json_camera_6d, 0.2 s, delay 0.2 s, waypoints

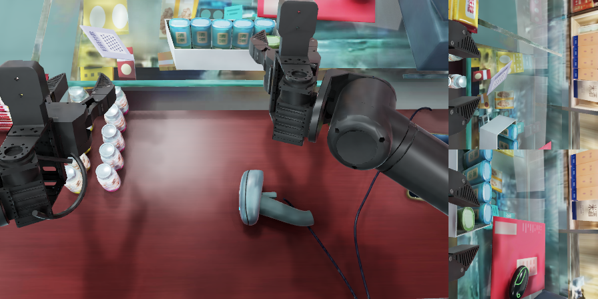R 100 -197 802, -1 -55 83, 100 2 2, 55. L -227 -108 723, -2 -55 83, 100 0 3, 56. Camera 868, 2 -37 -93
{"right": {"position": [0.100, -0.197, 0.802], "rotation": [0.029, -0.834, -0.551, 1.000, 0.019, 0.025], "gripper": 0.055}, "left": {"position": [-0.227, -0.108, 0.723], "rotation": [0.011, -0.833, -0.553, 1.000, -0.005, 0.026], "gripper": 0.056}}

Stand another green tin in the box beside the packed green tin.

{"right": {"position": [0.122, -0.177, 0.785], "rotation": [0.033, -0.835, -0.549, 0.999, 0.025, 0.022], "gripper": 0.056}, "left": {"position": [-0.228, -0.108, 0.723], "rotation": [0.014, -0.827, -0.561, 1.000, 0.001, 0.022], "gripper": 0.056}}
